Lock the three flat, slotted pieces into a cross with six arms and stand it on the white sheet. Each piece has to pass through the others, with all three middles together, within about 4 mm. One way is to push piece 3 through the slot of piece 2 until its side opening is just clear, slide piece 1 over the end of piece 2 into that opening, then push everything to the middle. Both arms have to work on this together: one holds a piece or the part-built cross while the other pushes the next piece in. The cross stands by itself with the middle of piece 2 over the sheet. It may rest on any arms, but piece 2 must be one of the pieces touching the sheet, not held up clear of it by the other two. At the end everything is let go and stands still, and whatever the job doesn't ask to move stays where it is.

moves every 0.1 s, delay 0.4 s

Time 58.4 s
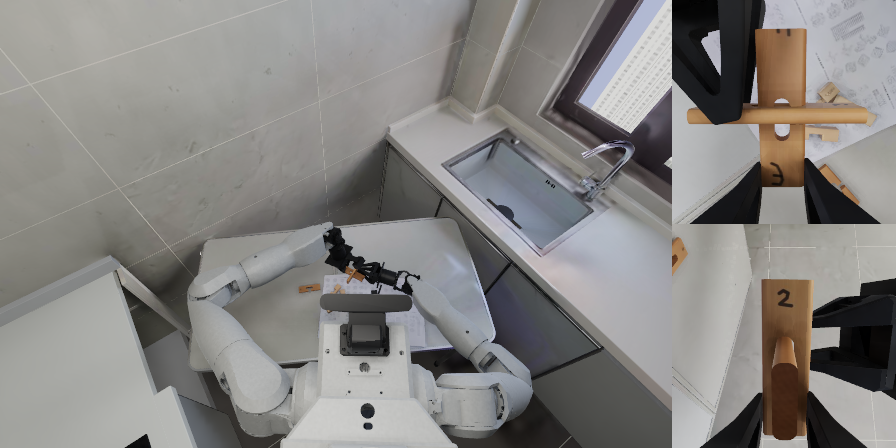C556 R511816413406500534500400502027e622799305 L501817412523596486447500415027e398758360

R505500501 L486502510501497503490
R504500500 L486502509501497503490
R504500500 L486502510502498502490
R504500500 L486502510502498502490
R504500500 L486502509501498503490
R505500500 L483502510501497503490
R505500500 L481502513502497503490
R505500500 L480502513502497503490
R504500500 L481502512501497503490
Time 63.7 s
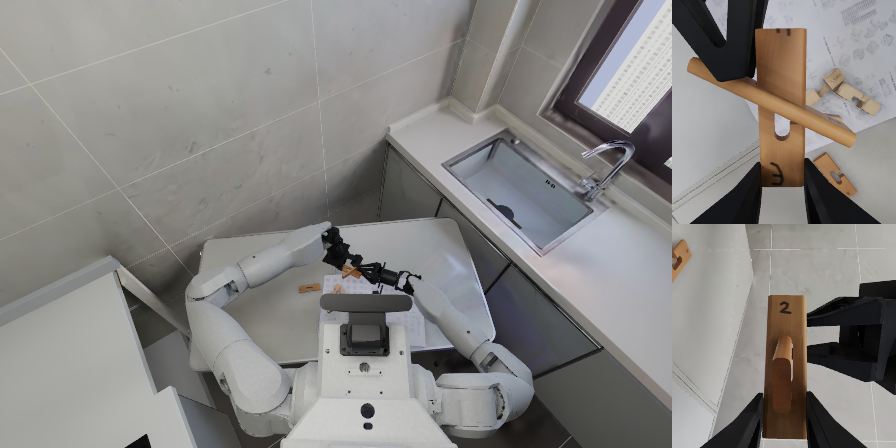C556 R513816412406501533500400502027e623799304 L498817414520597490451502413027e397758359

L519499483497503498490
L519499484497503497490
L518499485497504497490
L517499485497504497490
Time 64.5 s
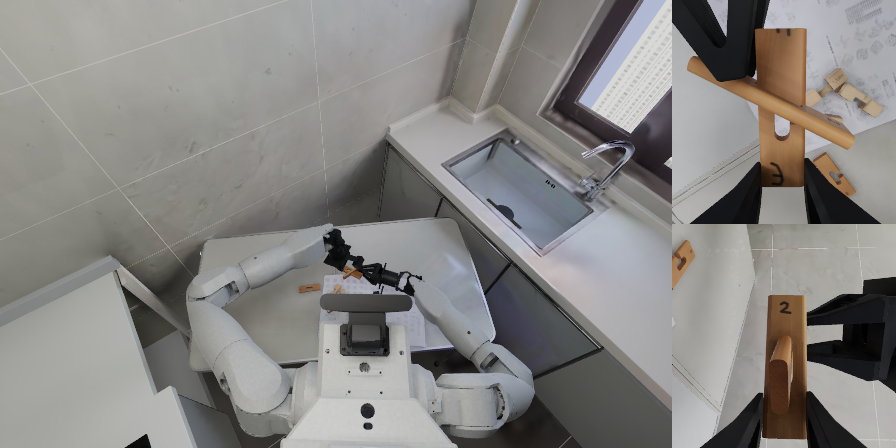C556 R513817412406501533500400503027e623798304 L498818414519598493453502412027e397758359

L514498487497503498490
R498499501 L514498487497503498490
L514498487497503498490
L514498487497503498490
R499499501 L514498487497503498490
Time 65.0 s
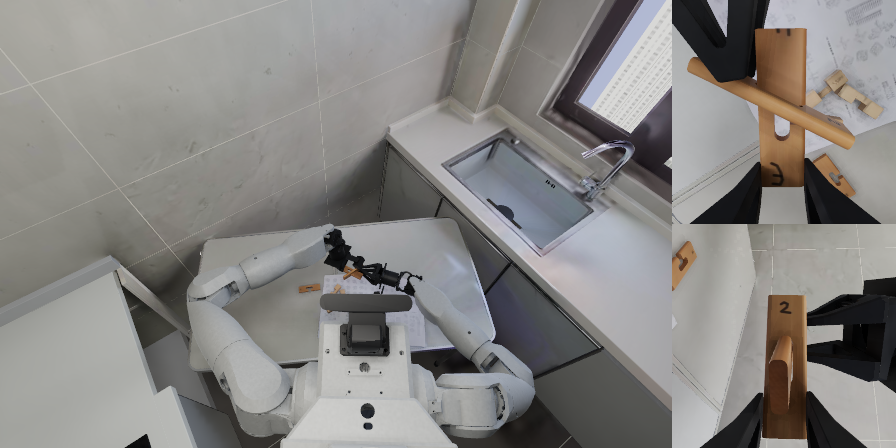C556 R514817412405501533499400503027e623798304 L499818413519598492453502412027e397758359

R499498501 L514498487497503497490
R498499501 L514498487497503497490
R498499501 L514498487497503498490
R498499501 L513498487497503498490
R498499501 L513498487497503498490
R498498501 L513498487497503498490
R497499502500501500505 L513498487497503498490
R496499503 L512498488497503498490
R495499504 L512498488497503498490
R495498505 L512498489497503498490
R495498506 L512498490497503497490
R494498506 L512498490498503497490
R495498504e500498507 L511498490498503498490
R497499503e502497506 L511498490498502498490
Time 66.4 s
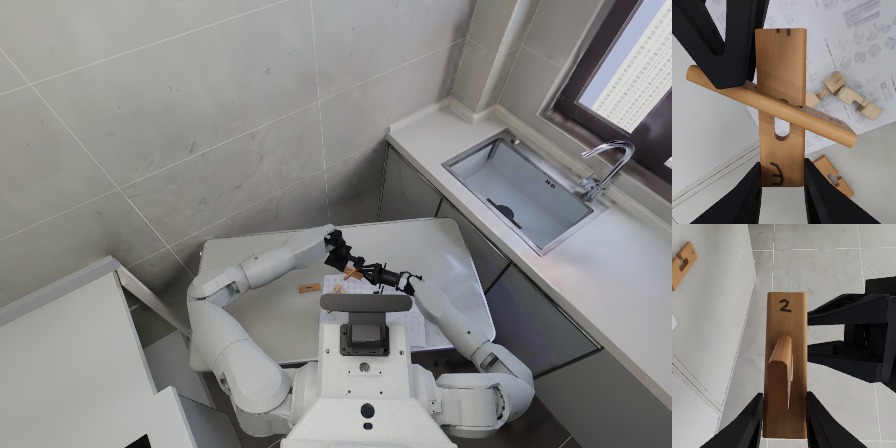C556 R513817412405502533499400503027e623799304 L499818413519598492453502412027e397759359

R499498503 L511498490498502498490
R499498502 L511498491498502498490
L510498491498502498490
L509498492498502498490
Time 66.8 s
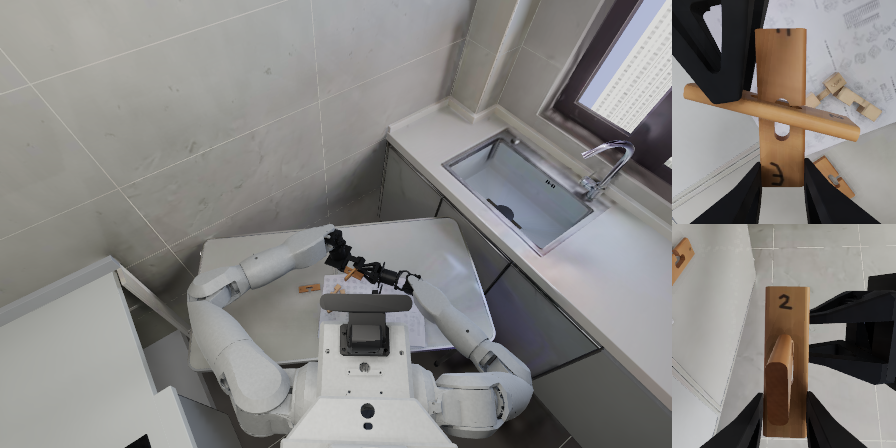C556 R512817413406502533499400503027e622799305 L499818413519598492452502412027e398759359

L506499494
L503500497
L502500498
hold
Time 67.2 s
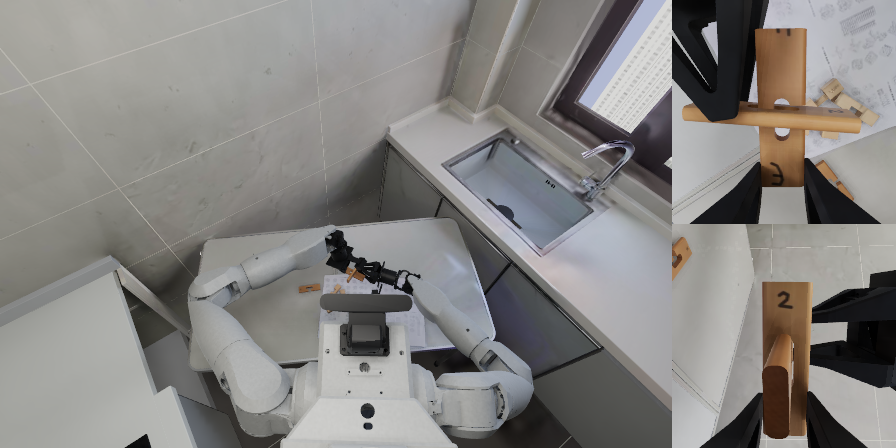C556 R512817414406501533500400503027e623798306 L501817411520598490451501413027e398759360

hold
R500501498500502500490
R500501495500505500490
R500501493500506500490
R499501491500504500490
R497501491
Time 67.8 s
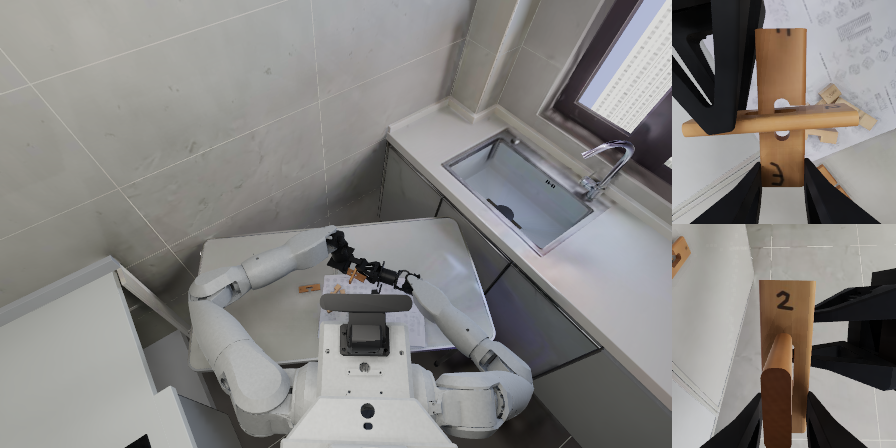C556 R512817414406501534500400503027e623798306 L502817411520597490451501413027e398759360

R496501492
R499501492 L502499501
R502500492 L502499501
R504500491 L501499502
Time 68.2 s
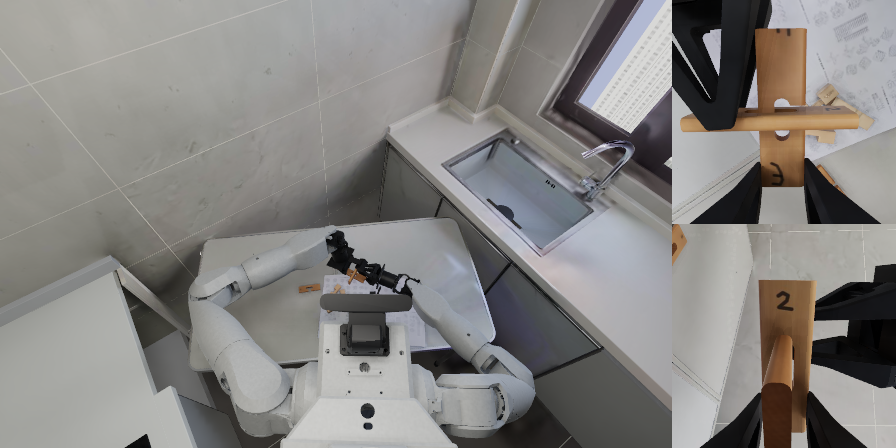C556 R512817413409501541500400502027e623799302 L502818410520597488451500413027e398759360

R505501491 L500500503
R503502493 L499500504
R501503493 L497501505
R500502494 L496500505
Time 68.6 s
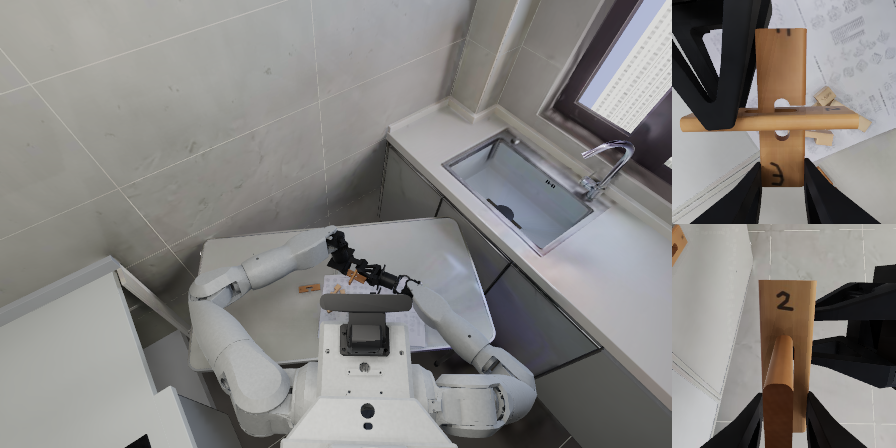C556 R513816412409501541500400502027e624798302 L502817409520597488450500413027e398759360

R500502494 L496500505
R500502494 L497500504
R500503494 L496500503
R500501496 L497500502
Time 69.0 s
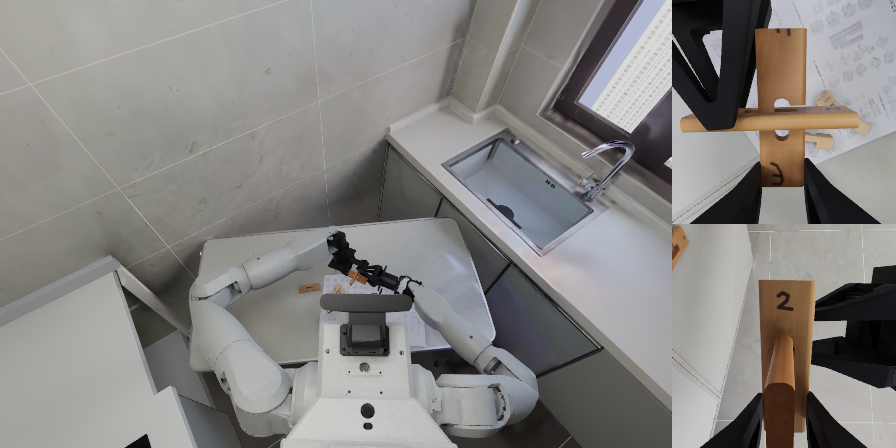C556 R514816411409501541500400502027e625798301 L503817409521597487450500414027e399759360

R500500497 L497500502
R500500498 L498500502
L498500501
hold
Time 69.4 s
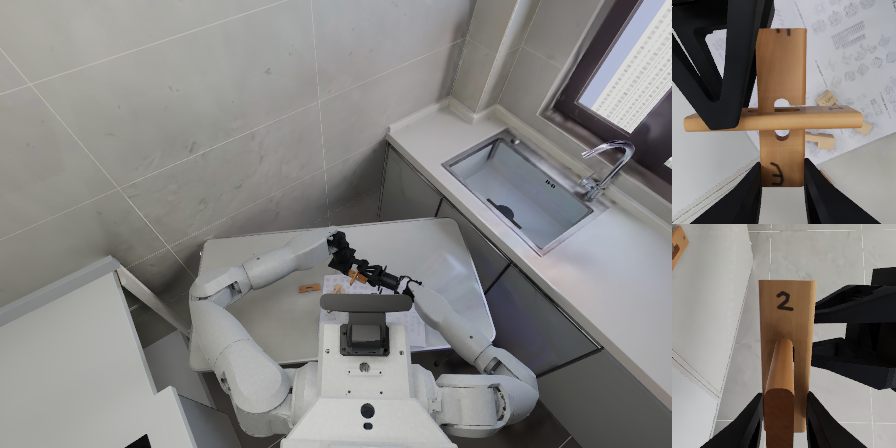C556 R513816411409501541500400502027e625798301 L503817409521597488450500414027e399759360

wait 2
L500501502
L501501504
L502500505
L502500505
L500500505
L497500506
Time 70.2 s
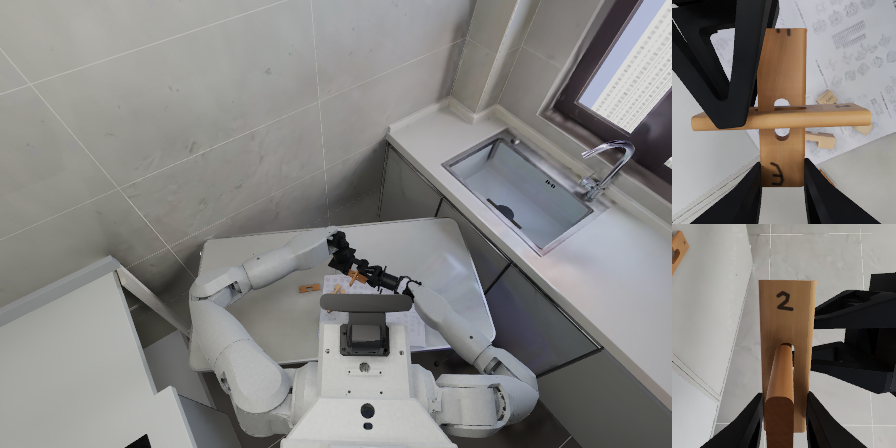C556 R513816410408501540500400502027e625798301 L503817409521597488450500413027e399759360

L495500507
L493500508
L494500507
L494501507
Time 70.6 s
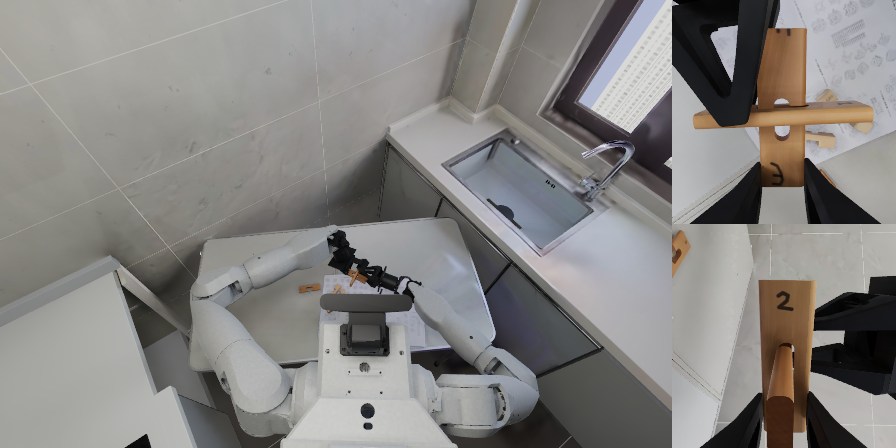C556 R513816410409501540500400502027e625798301 L503817409521597487449499414027e399759360

L494501507
L494500507
L494501507
L494501507
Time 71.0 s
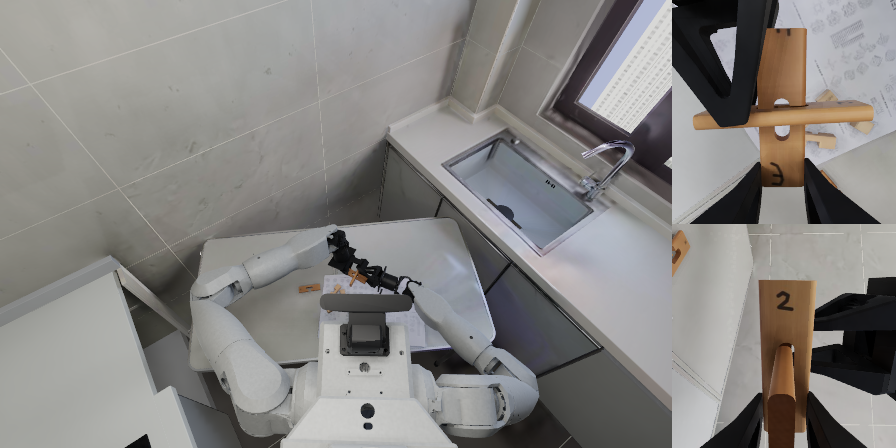C556 R513816410409501541500400502027e625798301 L503818410522597486448499414027e399759360

L494501506
L495501506
L495501505
L497500504
L502500501
L504499500
L504499500
L503500499
L502500500
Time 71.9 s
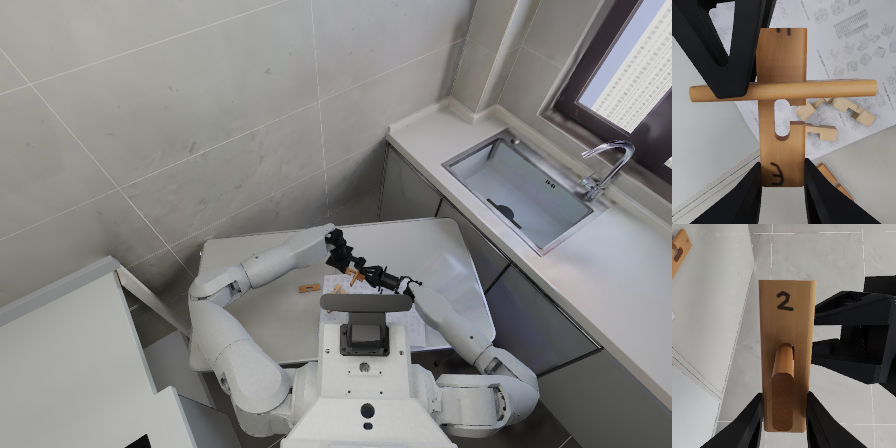C556 R514817411409501541499400502027e625798301 L501818411521597487450500414027e398759360

L502500500
L502499500
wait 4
L503500498
L505500497
L505500497
L504500498
L503500498
L503500498
L503500498
L503500498
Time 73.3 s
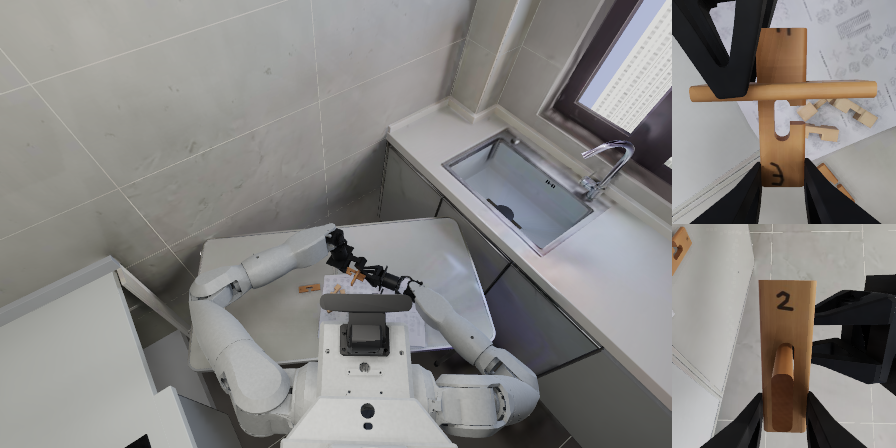C556 R514816411409501541499400502027e625798301 L501818412521597488450500413027e399759360

L502500499
L502499499
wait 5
L502500499
L504500498
L503500498
L503500499
L503500499
L503500500
